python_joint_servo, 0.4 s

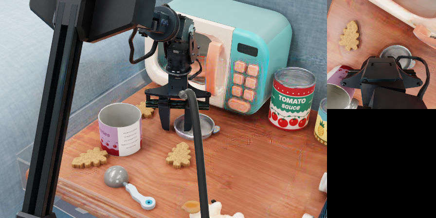R joints 15 31 -3 1 61 -17, 380 103 15, 0 0 -100, 53 -85 0, 23. Camera -163 -275 495, 66 49 -57, 60 -80 0
arm.servo_j([0.262, 0.535, -0.051, 0.013, 1.058, -0.304])
arm.gripper.move(0.023)

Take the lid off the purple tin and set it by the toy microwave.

arm.servo_j([0.261, 0.490, -0.045, 0.014, 1.063, -0.302])
arm.gripper.move(0.024)
